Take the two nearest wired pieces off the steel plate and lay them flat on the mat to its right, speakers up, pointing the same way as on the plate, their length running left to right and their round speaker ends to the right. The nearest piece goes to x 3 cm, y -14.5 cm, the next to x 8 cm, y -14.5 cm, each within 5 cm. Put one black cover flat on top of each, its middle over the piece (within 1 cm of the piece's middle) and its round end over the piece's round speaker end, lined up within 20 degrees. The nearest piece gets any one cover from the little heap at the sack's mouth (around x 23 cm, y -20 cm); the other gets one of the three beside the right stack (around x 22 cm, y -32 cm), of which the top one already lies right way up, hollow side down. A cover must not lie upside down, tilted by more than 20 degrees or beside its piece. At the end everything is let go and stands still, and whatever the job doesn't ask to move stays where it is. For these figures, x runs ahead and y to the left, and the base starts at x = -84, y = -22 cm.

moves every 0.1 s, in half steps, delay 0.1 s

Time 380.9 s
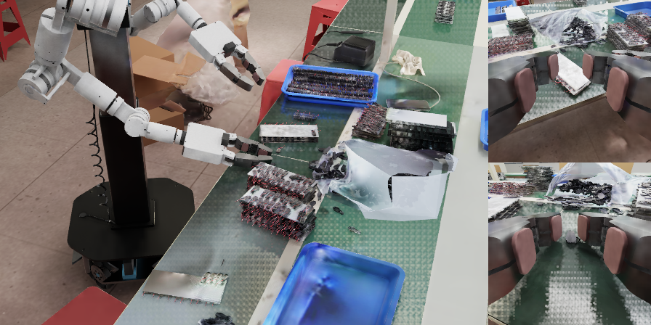C534 R518776668597525495494503400033e346705693 L508740730566546441432504427047e381731842 E500528

hold
hold
hold
R498502498
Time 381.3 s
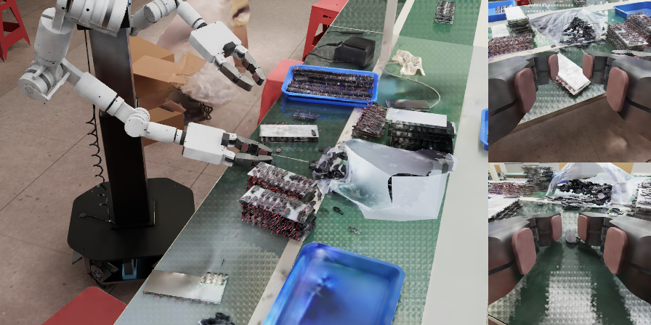C534 R518776668597525495494503400033e346705693 L508740730566546441432504427047e381731842 E500528

R498504498
R498504498
R498502500
hold
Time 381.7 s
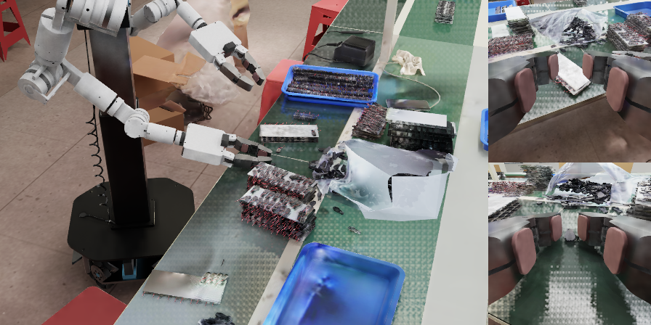C534 R518777667597525495494503400033e346705693 L508740730566546441432504427047e381731842 E500528

hold
hold
hold
hold
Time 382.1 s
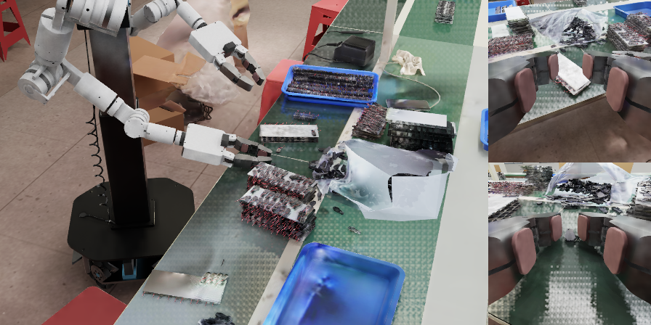C534 R518777667597525495494503400033e346705693 L508740730566546441432504427047e381731842 E500528

hold
hold
hold
hold
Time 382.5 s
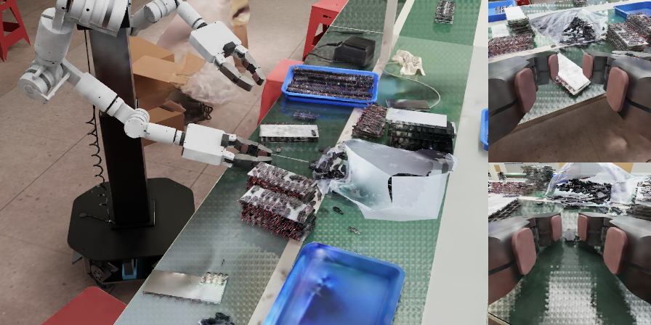C534 R518777667597525495494503400033e346705693 L508740730566546441432504427047e381731842 E500528

hold
hold
hold
hold
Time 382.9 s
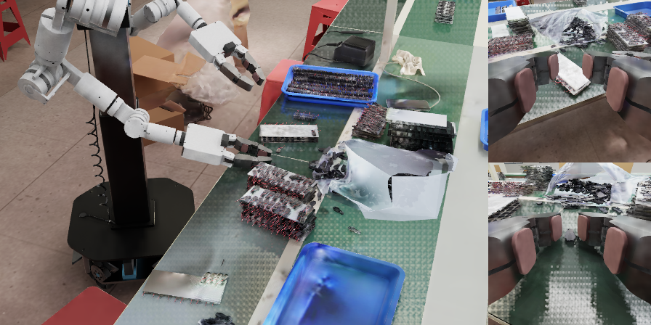C534 R518777667597525495494503400033e346705693 L508740730566546441432504427046e381731842 E500528

hold
hold
hold
hold
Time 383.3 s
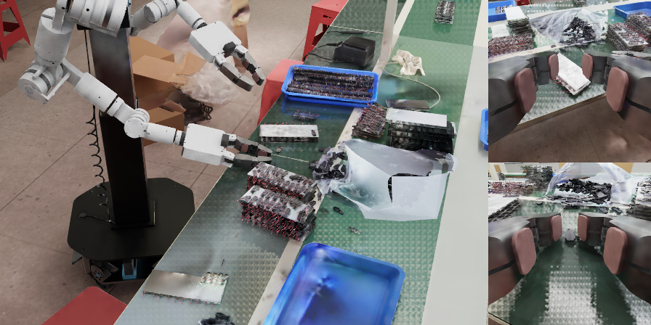C534 R518777667597525495494503400033e346705693 L508740730566546441432504427046e381731842 E500528

hold
hold
hold
hold
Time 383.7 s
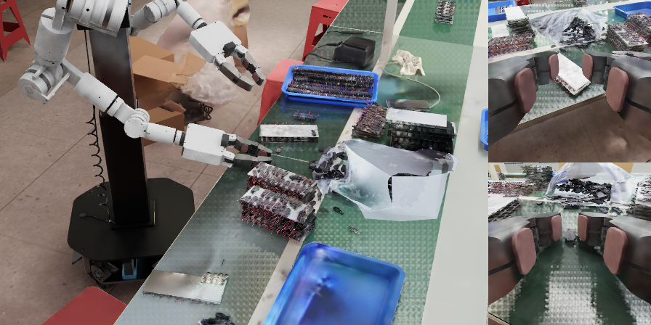C534 R518777667597525495494503400033e346705693 L508740730566546441432504427046e381731842 E500528

hold
hold
hold
hold
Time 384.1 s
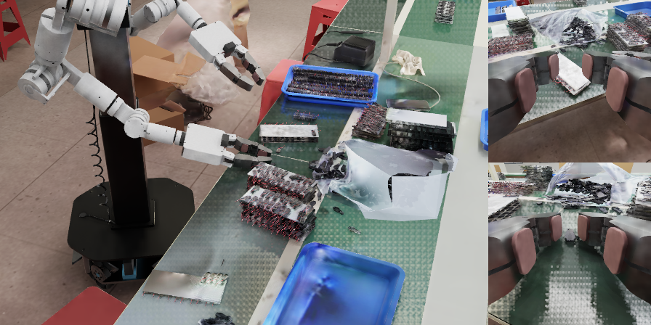C534 R518777667597525495494503400033e346705693 L508740730566546441432504427046e381731842 E500528

hold
hold
hold
hold
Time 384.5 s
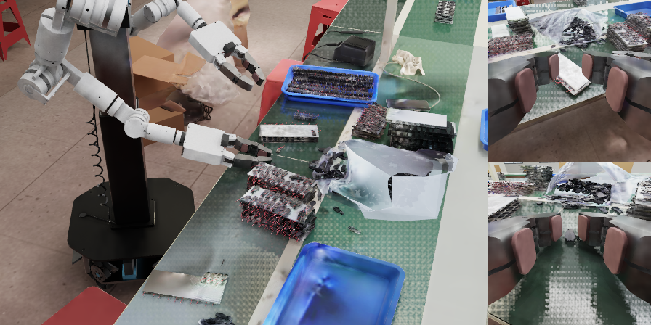C534 R518777667597525495494503400033e346705693 L508740730566546441432504427045e381731842 E500528

hold
hold
hold
hold
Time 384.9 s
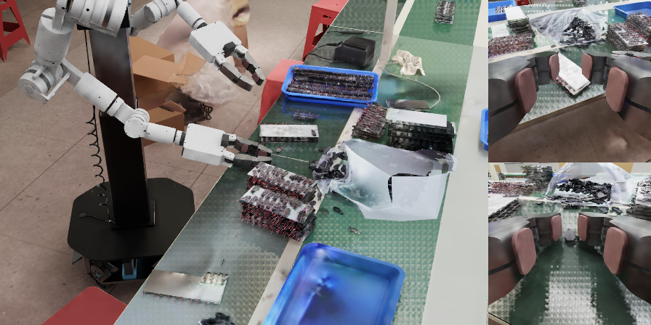C534 R518777667597525495494503400033e346705693 L508740730566546441432504427045e381731842 E500528

hold
hold
hold
hold
